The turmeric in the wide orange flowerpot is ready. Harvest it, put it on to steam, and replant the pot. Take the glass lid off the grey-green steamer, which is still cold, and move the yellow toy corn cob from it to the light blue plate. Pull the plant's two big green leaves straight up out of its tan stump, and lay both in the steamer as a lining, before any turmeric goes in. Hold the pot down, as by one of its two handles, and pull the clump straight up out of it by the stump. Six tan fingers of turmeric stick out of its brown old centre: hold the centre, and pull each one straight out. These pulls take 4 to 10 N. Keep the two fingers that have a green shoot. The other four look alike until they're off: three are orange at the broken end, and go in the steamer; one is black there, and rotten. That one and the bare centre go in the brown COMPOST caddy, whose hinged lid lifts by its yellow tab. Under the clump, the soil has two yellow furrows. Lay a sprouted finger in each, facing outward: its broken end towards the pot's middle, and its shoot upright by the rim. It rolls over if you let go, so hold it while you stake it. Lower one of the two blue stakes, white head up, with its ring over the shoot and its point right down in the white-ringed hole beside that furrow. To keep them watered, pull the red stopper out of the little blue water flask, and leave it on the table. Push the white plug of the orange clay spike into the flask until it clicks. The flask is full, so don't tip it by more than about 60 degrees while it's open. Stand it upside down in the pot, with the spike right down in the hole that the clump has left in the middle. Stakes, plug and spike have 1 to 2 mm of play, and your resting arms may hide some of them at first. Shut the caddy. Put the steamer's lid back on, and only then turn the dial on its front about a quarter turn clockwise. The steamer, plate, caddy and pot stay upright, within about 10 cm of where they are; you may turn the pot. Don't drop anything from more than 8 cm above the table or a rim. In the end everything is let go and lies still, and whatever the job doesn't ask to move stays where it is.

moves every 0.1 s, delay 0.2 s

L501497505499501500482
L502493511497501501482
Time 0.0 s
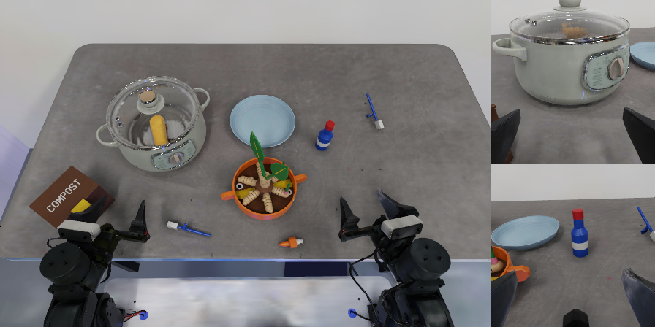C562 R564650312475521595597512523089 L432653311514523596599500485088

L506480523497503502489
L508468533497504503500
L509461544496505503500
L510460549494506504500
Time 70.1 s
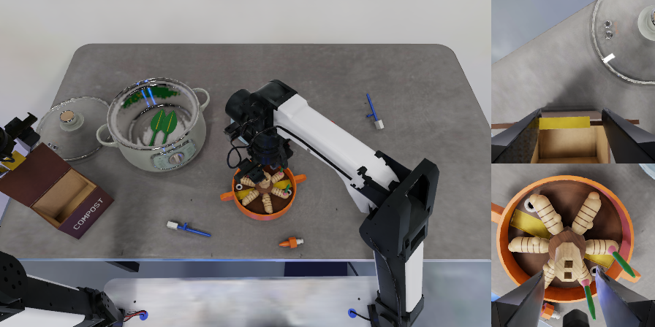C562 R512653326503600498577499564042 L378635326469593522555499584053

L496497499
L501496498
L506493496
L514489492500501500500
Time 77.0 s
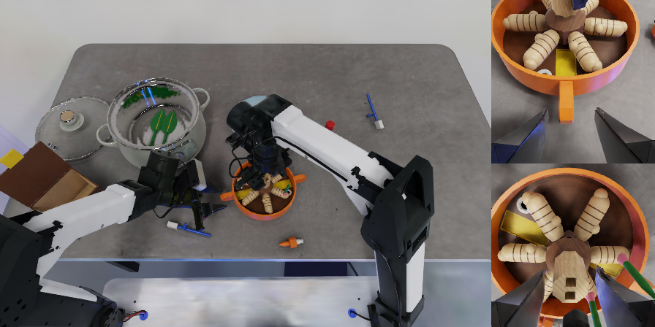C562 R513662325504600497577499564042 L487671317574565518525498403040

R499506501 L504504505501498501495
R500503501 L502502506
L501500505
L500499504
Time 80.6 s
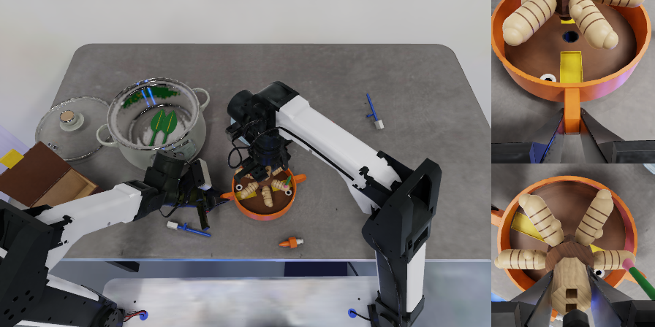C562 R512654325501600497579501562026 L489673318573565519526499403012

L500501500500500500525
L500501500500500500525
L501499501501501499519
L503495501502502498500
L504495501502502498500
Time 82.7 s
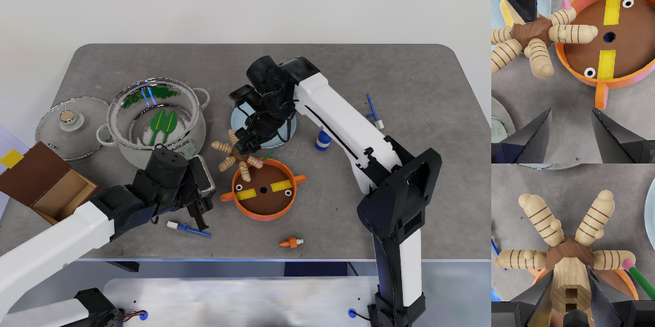C562 R498647340456589493559535572026 L480650319541574553540537416035

R481487516501493519490 L492476514511487514500
R483488512501493516490 L492481516510488513500
R487490508500494513490 L492486514508491510500
R491492504500496510490 L493490512506493508500
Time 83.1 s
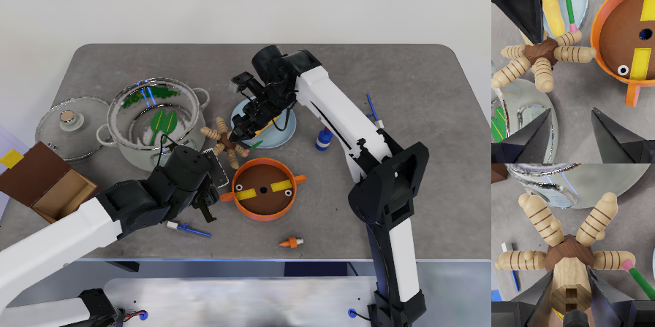C562 R492644346439578489546546576026 L479640322520571567542556428035

R494494502500497508490 L494492511505494506500
R495494502501497507490 L495494510504495505500
R495495502501498506490 L495494509504496505500
R495495502500498506490 L496495509503496505500
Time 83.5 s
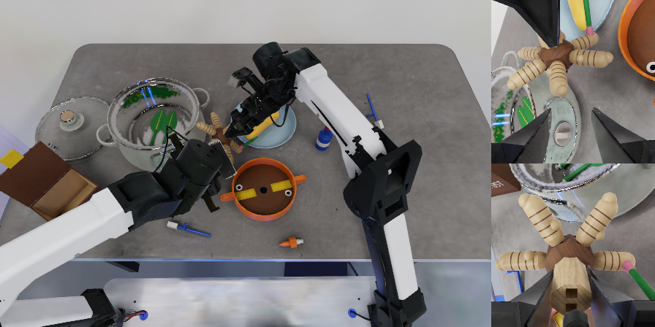C562 R490643348433573487540550577026 L478636327509568573541564435035

R495495502500498505490 L496496506502497503500
R496495501500498505490 L496497505503497503500
R497496500500498504490 L495496507503497503500
R497496499500498504490 L496495508503497503500
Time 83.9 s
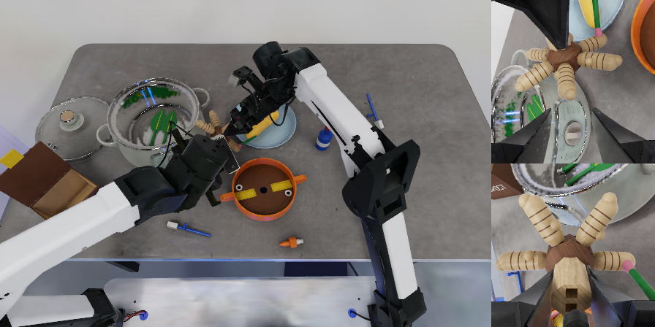C562 R489643349432572487538550577026 L478635329505566575540567438035

R498496499500498504490 L497496506503497502500
R498496500500499503490 L498497503502498501500
R499498501 L498498502
R499498501 L499498501
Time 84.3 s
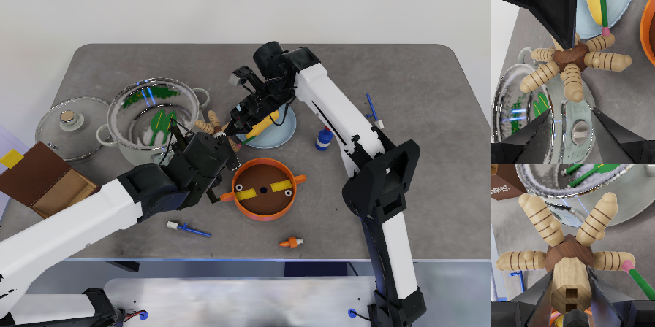C562 R489642348431570486536552577026 L477634331502565576539569440035

L499498501
L499498501
L499498501
hold
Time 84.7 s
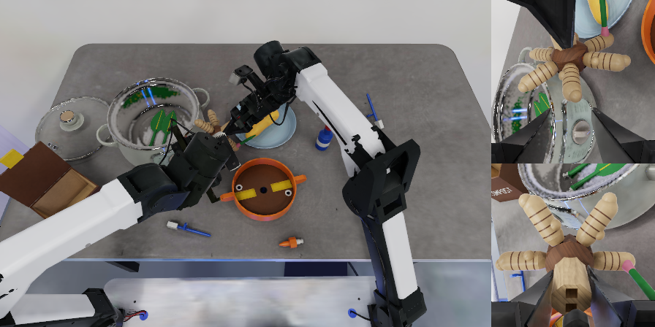C562 R489642349430570486536552578026 L477634331501565576539570440035

hold
hold
hold
L501501503
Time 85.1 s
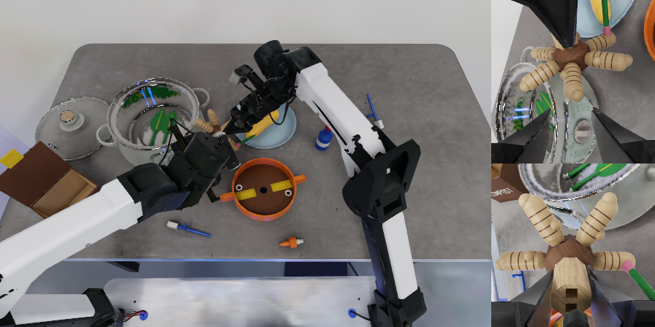C562 R488641349430570486536552578026 L476634331500564577539570441035

L502503505
L503507509
L504508512
L504507510499501500500
L505505508
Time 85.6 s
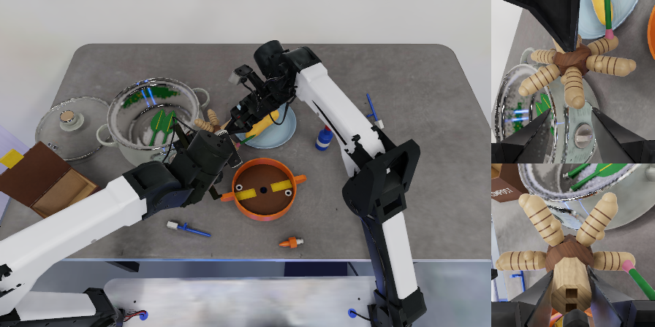C562 R488642349430570486536552578026 L477635333500564577540570441035

L504505507
L504505507499502499500
L503505506
L504505506
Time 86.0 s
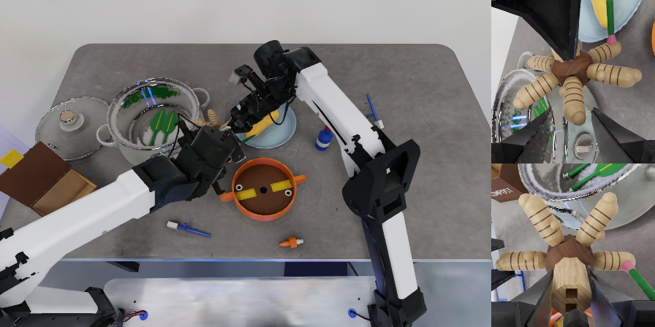C562 R488642349430570486536552578026 L478637336500564577540570441035

L504505506
L503504505
L501503503
L500502501
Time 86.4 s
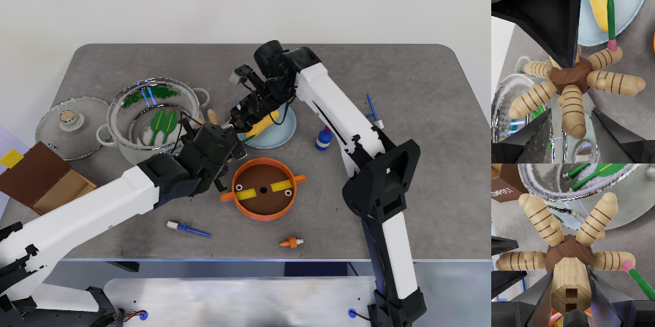C562 R488642349430570486536552578026 L480639339501565576540570440035

hold
hold
hold
L500502500499501500464
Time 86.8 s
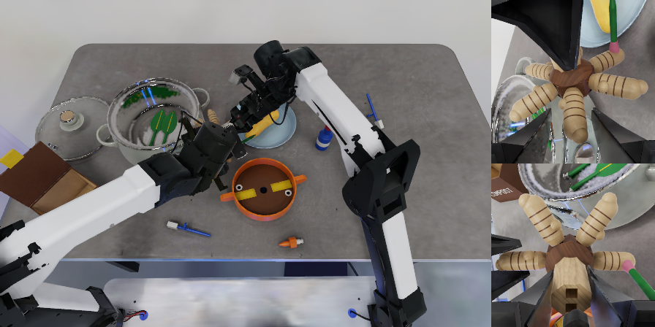C562 R488642349430570486536552578026 L480639339501564576540570441035

L500501500499500500464
L500501500499500500478
L500501499499500500482
L500501499499500500482
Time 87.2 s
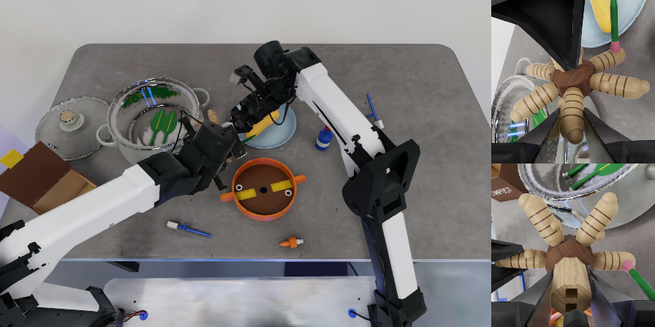C562 R489642349430570486536552578026 L480639340502565576540570440019

L500501499499500500482
L499500498499500501490
L498498496
L496494492498499503490
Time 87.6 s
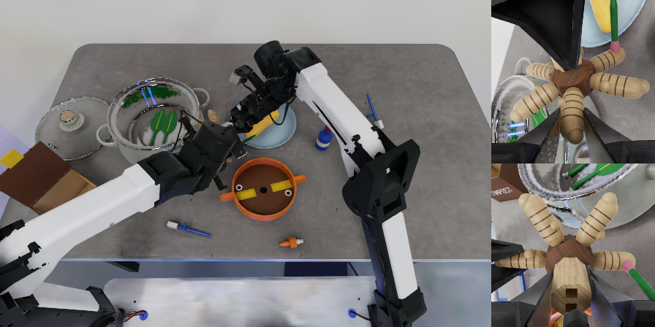C562 R489642349430570485536552578026 L480639339501565576540569440019

L494491489497498504490
R501501502 L492487485497497505490
R503503505503501497490 L491484483497496506490
R505504507503502497490 L490482482498496506490
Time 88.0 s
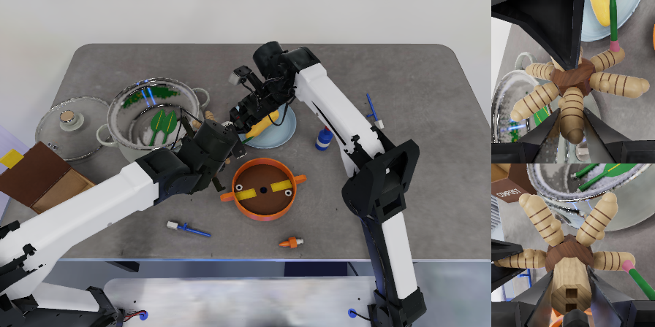C562 R487641347428567483533555577026 L478637337498567574539569439019

L488482485499495506490
R497499495 L488481486499495506490
R497499495 L489479486499496506490
R497498496 L490482488499496506490
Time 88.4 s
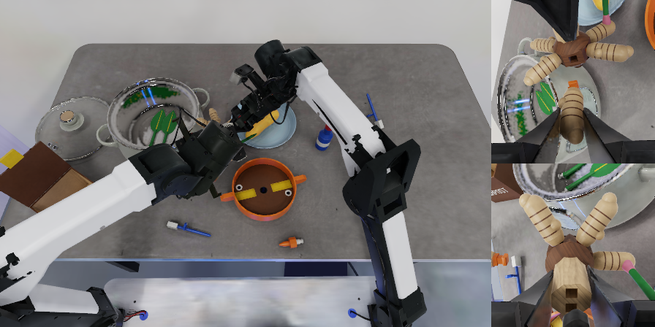C562 R489642350430571487537550578026 L476632331492570571536569437019

R498498497 L491485489500496505490
R499498498 L493489493501497504490
L495491496501498503490
L496494499501498502490
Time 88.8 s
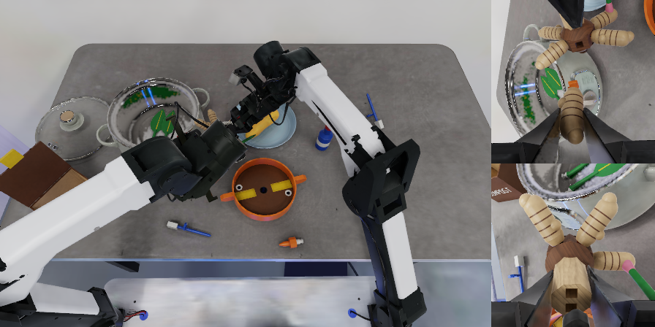C562 R488642349430570486536551578026 L474625326485571569534569436019

L497496500
L498496501
L499496501
L499496501
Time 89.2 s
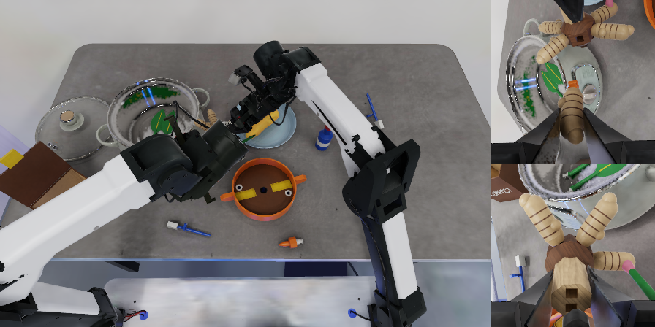C562 R488642349430570486536552578026 L473625325483572568534569436019

L499497501
L499498501
hold
hold
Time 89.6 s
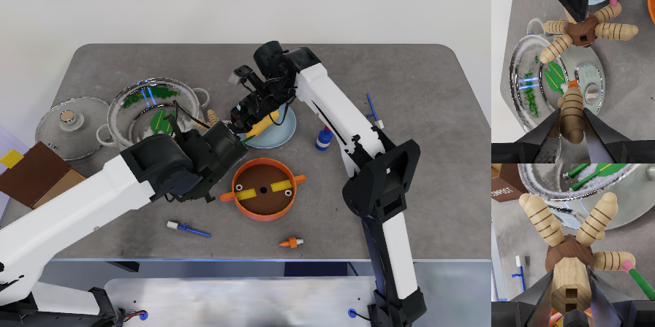C562 R488642349430570486536552578026 L473624325482571569534570437019

hold
R500500500493507499490 L498501503500499499490
R500500500487513498490 L495503506499497497490
R500500500476524496490 L490506512497493494490
R501501500468532495490 L487509515496491491490
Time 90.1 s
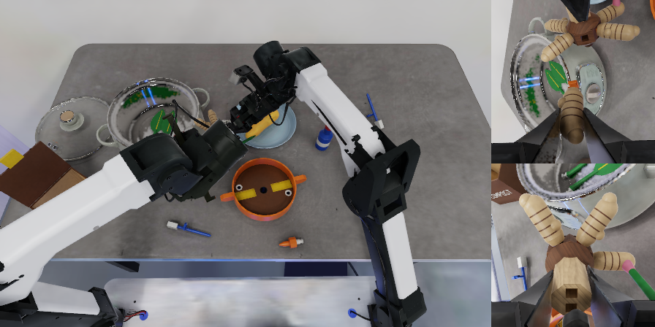C562 R488642349430570486540555573026 L472624326481570569535570438019

R501501501463536494490 L483512520494488488490
R500501502463537494490 L482514524494487486490
R501502502469531495490 L481515525493486485490
R501504502475524495490 L482514525493486485490
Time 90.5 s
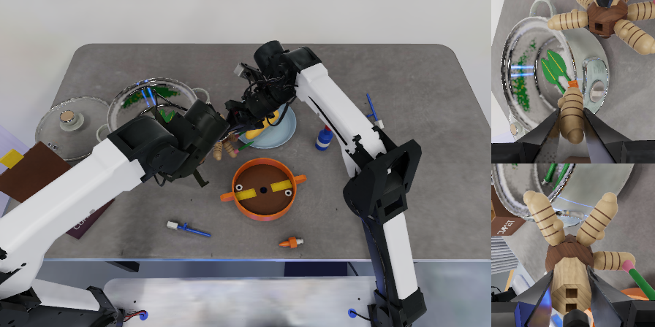C562 R488641348429569486564571528026 L465627333480576562550563440019

R501501503486514497490 L482514525493486485490
R500500502494506499490 L482514525494486485490
R501501502497502500490 L481514525494486485490
R500500502 L482513526494486485490
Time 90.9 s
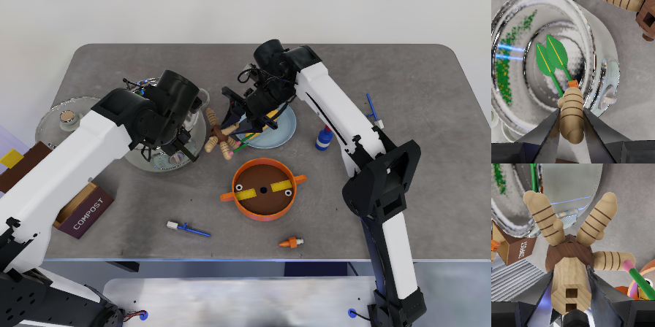C562 R488641348429569486570571493026 L457631341482583553569549447019

R501502502 L482514525493486485490
R502504502 L481515524493486485490
R502505502 L481515523493486485490
R502505502 L481514523493486485490
